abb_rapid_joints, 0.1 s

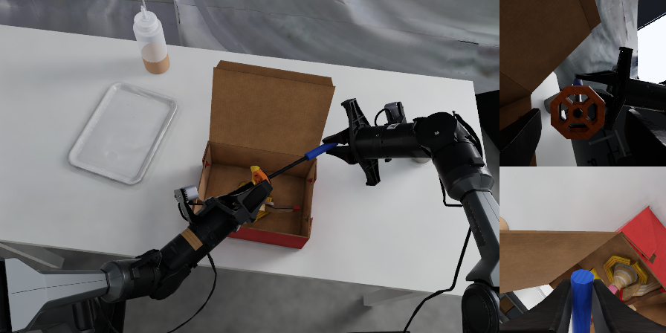R joints -2 97 -73 40 56 38, 368 -129 202, 26 58 -77, -65 -48 -59, 15. L joints -65 83 -24 -29 -57 -50, 246 8 217, 78 -63 0, -27 -34 90, 67. Camera -2 14 851, 42 2 -91, 14 -99 5
T_ROB_R: MoveAbsJ [-1.6,97.1,-72.6,40.0,55.9,37.9], vmax, fine, tool0;
T_ROB_R: g_MoveTo 15.4;
T_ROB_L: MoveAbsJ [-64.8,82.9,-23.8,-29.2,-56.9,-50.4], vmax, fine, tool0;
T_ROB_L: g_MoveTo 66.8;

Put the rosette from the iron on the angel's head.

T_ROB_R: g_MoveTo 0.0;
T_ROB_L: MoveAbsJ [-63.0,84.3,-25.5,-27.6,-55.3,-51.7], vmax, fine, tool0;
T_ROB_L: g_MoveTo 67.5;
